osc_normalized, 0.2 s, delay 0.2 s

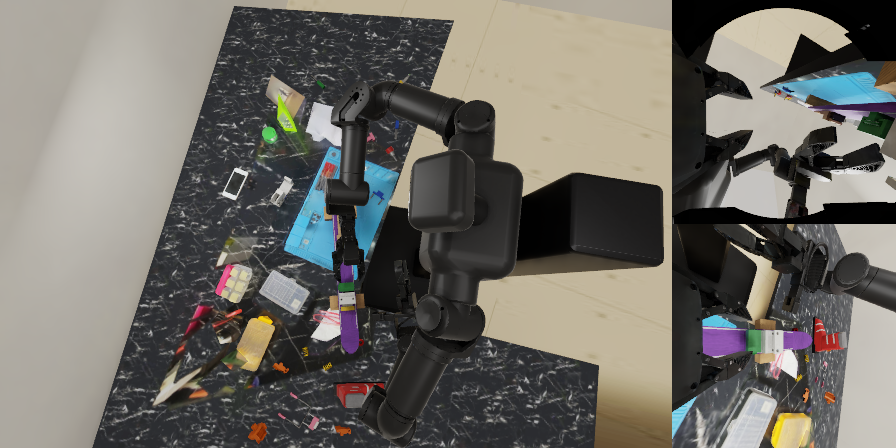R 211 173 94, -21 68 -70, 96 29 0, 60. L 48 80 125, 34 -94 4, 35 17 92, 62. Camera 245 211 1259, 4 -19 -98, -98 -21 0

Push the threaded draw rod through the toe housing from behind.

[0.003, -0.123, 0.018, -0.008, -0.003, 0.083, -0.11, 0.000, 0.000, 0.000, 0.000, 0.000, 0.000, -0.15]
